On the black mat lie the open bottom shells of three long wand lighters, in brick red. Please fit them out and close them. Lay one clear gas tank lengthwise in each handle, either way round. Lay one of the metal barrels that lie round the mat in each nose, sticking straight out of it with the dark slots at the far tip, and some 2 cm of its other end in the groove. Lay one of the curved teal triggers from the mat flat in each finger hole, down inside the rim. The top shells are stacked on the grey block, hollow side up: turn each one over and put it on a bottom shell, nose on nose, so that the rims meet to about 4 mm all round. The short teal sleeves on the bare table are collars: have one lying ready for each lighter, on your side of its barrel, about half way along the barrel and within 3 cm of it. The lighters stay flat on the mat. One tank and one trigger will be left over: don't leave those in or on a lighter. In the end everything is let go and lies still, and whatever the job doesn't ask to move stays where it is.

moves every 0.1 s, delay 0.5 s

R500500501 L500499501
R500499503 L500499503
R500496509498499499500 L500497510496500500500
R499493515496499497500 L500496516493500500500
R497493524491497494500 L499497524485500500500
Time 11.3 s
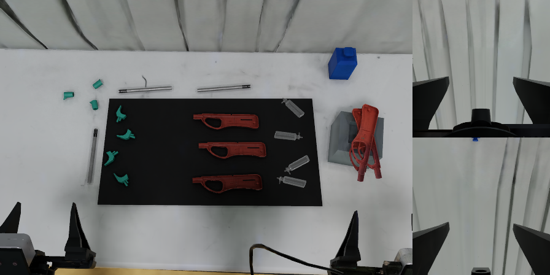C569 R557654268507504600400500507084 L428650273503505600400498503084

R496496531487496491500 L498503530477500500500
R493506539482493489460 L497518534469500500460
R490513544479491488460 L497532534463500500460
R487523548476489487463 L497543532461500500460
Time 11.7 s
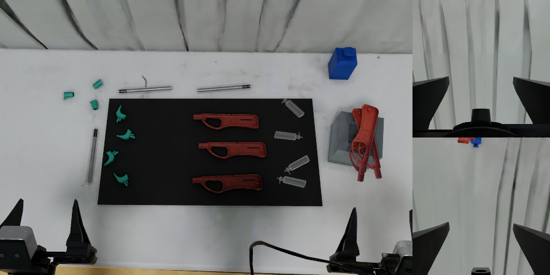C569 R557655270507509599400500507084 L428652276503511599400498503084

R486530551474488487482 L497548531461500500476
R485538554472486488493 L496553530461500500488
R484543555472485489500 L495555530461500500500
R483547553472484490500 L495557527462499500500
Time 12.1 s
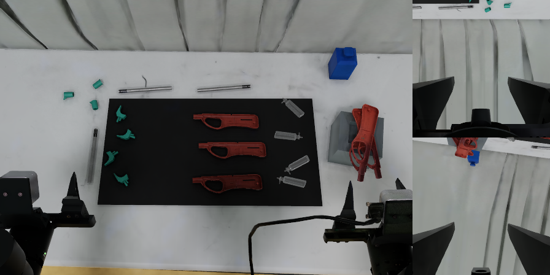C569 R555658285503536593401514498051 L427657290502550587400499503051

R483548551473484491500 L495559525462499500500
R485546544475485493500 L495556518466499500500
R486545539476486495500 L495552513470499500500
R487543533478487496500 L496538505480499500500
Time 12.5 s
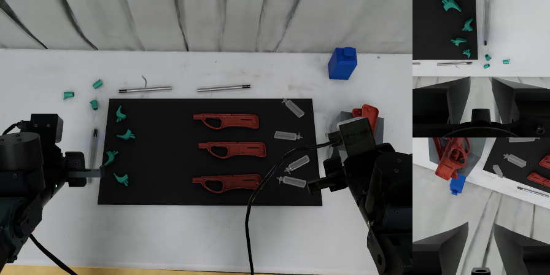C569 R551668304497562578405524478033 L426674303501583556400500503027

R488542528480488497500 L497526498488500500500
R490538520483490498500 L498512496494500500500
R492534515485491499500 L498506497497500500500
R495527507489494500500 L499503497
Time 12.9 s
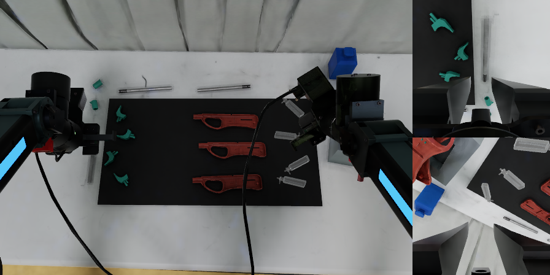C569 R546684326493584553414523453033 L425696316501599516400501502027

R497521500493497501500 L499503498
R498513497496498501500 L499503498
R498508498 L499503497
R498506498 L499503497
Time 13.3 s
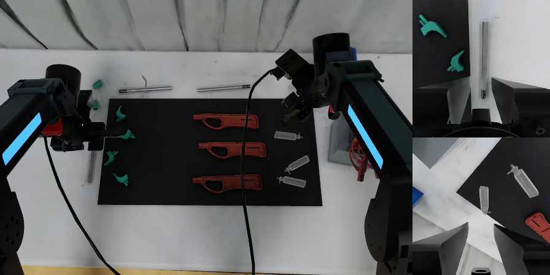C569 R542697339492594533423515438033 L424704317501600503400501501027

R498506498 L499502498
R498506497 L500502499
R498506497
R499505497
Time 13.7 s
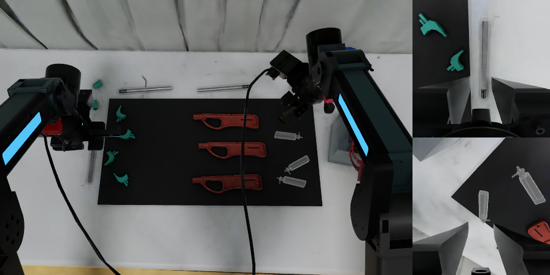C569 R542702341491596527425512435033 L424705317501600503400501501027

R500503499
hold
hold
hold
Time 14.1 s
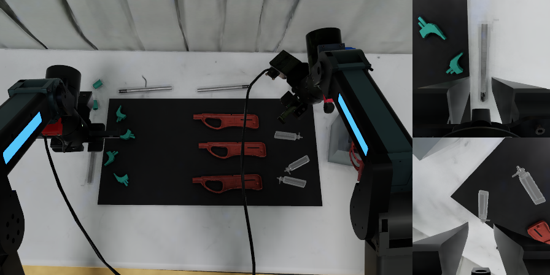C569 R541703341491596526425511434033 L424705316501600501400501501027

hold
R502508501 L499510499499501500500
R503517501500501500500 L497519497
R503522501 L497523498
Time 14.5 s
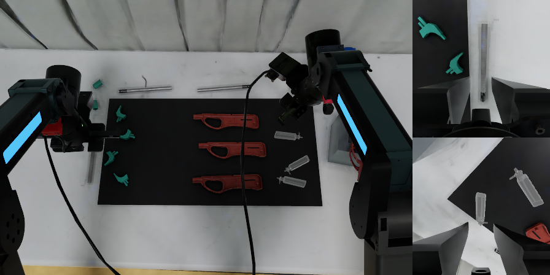C569 R541704341490596525426510434033 L424705316501600501400501501027

R503521502 L498522500
R501513503 L499514502
R501507502 L500508502
R500502501 L500502502
hold
